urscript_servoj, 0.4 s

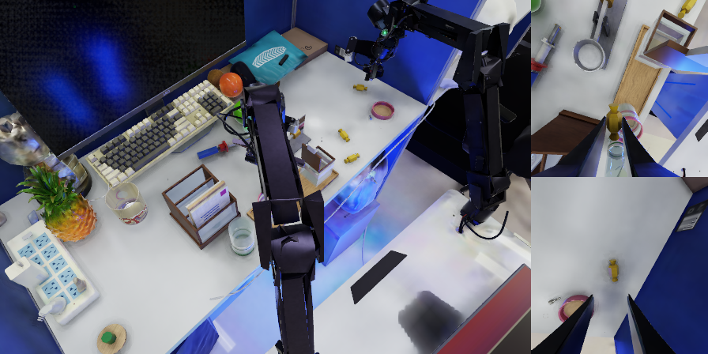R joints -14 128 118 -62 0 -48, 494 -430 85, 25 -9 -96, 53 -82 21, 40. L joints -31 117 112 -73 6 33, 374 72 128, 7 -19 -98, -89 -46 2, 21. Camera 18 368 766, 44 -35 -83, -62 -78 0
servoj([-0.2470, 2.2401, 2.0639, -1.0837, -0.0019, -0.8383]) # right
rq_move(138) # right
servoj([-0.5393, 2.0477, 1.9488, -1.2819, 0.0962, 0.5692]) # left
rq_move(195) # left

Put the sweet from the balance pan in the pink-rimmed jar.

rq_move(140) # right
servoj([-0.5483, 1.9306, 1.7851, -1.2914, 0.0349, 0.4605]) # left
rq_move(230) # left
